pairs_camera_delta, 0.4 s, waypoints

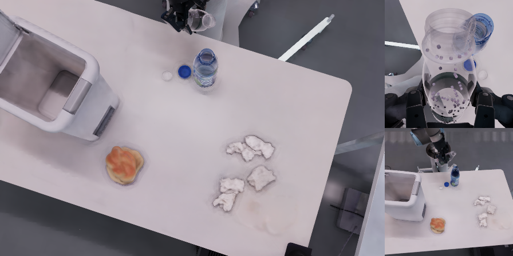R 7 -265 946, 29 39 87, -66 74 -11, 52. Camera 1116, 0 -15 -99

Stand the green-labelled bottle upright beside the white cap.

position x=-93 y=+33 z=+23 rotation rx=-16.5 ry=+20.4 rz=-12.1 grip=-40
